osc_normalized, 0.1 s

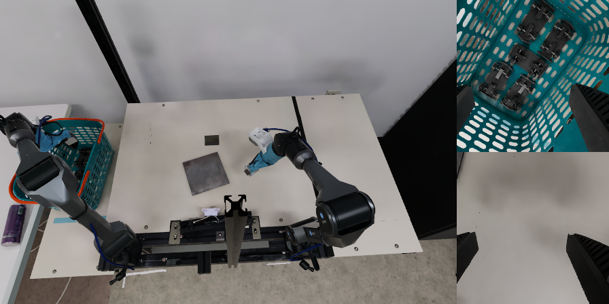R 262 -184 225, 26 19 -95, 58 -81 -1, 94. L 339 565 230, 19 11 -98, 50 -87 0, 94. Camera -172 -49 1061, 50 -2 -86, -5 -100 -1

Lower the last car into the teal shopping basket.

[0.000, 0.000, 0.000, 0.000, 0.000, 0.000, -0.99, 0.004, 0.001, -0.003, 0.000, 0.000, 0.000, -1.00]
